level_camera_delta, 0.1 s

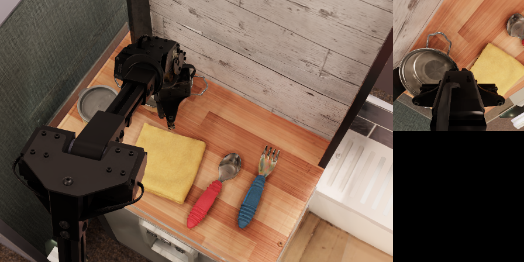R -45 790 391, 0 100 1, 20 1 -98, 8. Camera 835, 0 91 41, 100 0 0

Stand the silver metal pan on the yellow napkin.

R501495500501500499492
